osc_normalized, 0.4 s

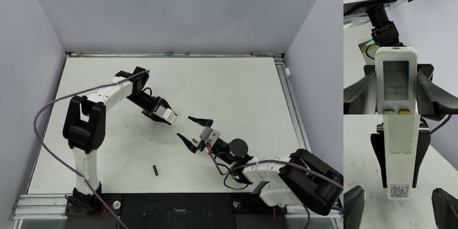R 232 -34 195, 52 83 20, 75 -55 37, 63. L 295 20 149, -28 -76 -58, 75 -55 36, 36. Camera -159 13 945, 51 0 -86, -1 -100 -1

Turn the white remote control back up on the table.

[0.110, 0.166, 0.052, 0.051, -0.027, 0.013, -0.37, -0.001, -0.007, 0.006, 0.000, 0.000, 0.000, 1.00]
